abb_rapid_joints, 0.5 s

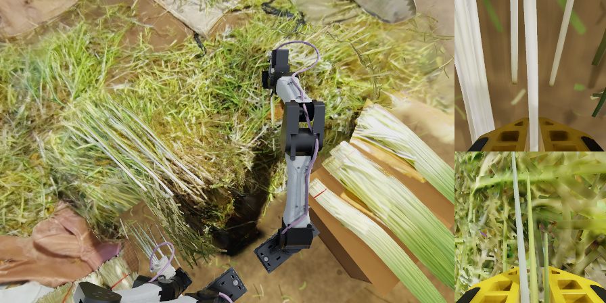R joints -34 147 115 -19 2 2, 525 -498 186, 51 -37 -78, -58 -81 1, 13. L joints 45 129 14 23 4 37, 97 227 26, 2 -7 -100, 15 -99 7, 6. Camera 112 10 998, 29 -20 -94, -57 -82 0
T_ROB_R: MoveAbsJ [-33.5,147.2,115.2,-19.0,1.6,1.6], vmax, fine, tool0;
T_ROB_R: g_MoveTo 13.2;
T_ROB_L: MoveAbsJ [45.0,129.0,13.7,23.3,3.7,36.9], vmax, fine, tool0;
T_ROB_L: g_MoveTo 5.8;

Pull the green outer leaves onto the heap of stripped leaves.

T_ROB_R: MoveAbsJ [-34.0,149.4,114.3,-16.0,0.3,0.5], vmax, fine, tool0;
T_ROB_R: g_MoveTo 9.5;
T_ROB_L: MoveAbsJ [45.1,135.1,14.8,33.0,2.2,37.2], vmax, fine, tool0;
T_ROB_L: g_MoveTo 2.2;
